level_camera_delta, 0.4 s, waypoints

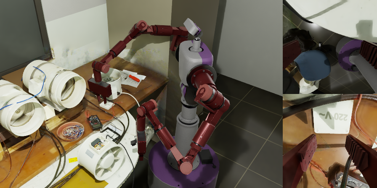R -270 1168 1626, 6 99 9, 84 0 -55, 44. L -6 1204 1174, -2 100 1, -9 -1 100, 92. Camera 1235, 0 56 83, 100 0 0

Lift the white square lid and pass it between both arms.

R500505500500500500540 L500500500500500500460
